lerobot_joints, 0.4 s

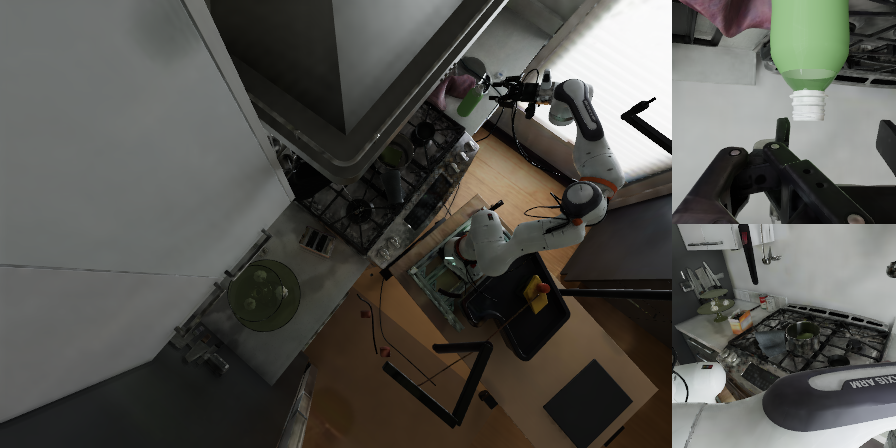R joints 57 -49 -104 -102 23 118 -100, 461 -457 217, 77 50 -38, -54 84 1, 62. Camera 247 560 1503, 14 -11 -98, -62 -78 0
{"j1.pos": 56.7, "j2.pos": -49.3, "j3.pos": -104.5, "j4.pos": -102.3, "j5.pos": 23.3, "j6.pos": 118.5, "j7.pos": -100.2, "grip.pos": 71}

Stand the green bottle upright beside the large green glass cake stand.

{"j1.pos": 62.8, "j2.pos": -51.8, "j3.pos": -105.7, "j4.pos": -103.2, "j5.pos": 23.8, "j6.pos": 125.7, "j7.pos": -100.6, "grip.pos": 25}
